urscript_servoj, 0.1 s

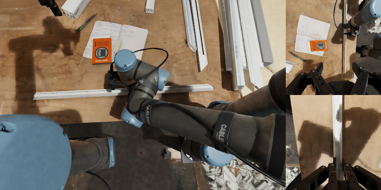R joints -27 -97 -124 -51 90 -27, 319 28 37, 0 0 -100, 100 1 0, 18. L joints -85 -95 -68 -114 92 95, 487 226 402, -14 -1 -99, -99 -1 14, 87. Camera 82 0 728, 28 -5 -96, -6 -100 3
servoj([-0.4710, -1.6924, -2.1647, -0.8861, 1.5708, -0.4785]) # right
rq_move(203) # right
servoj([-1.4763, -1.6582, -1.1909, -1.9877, 1.6004, 1.6585]) # left
rq_move(1) # left

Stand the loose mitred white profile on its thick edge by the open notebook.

servoj([-0.4715, -1.7003, -2.1684, -0.8753, 1.5716, -0.4783]) # right
rq_move(254) # right
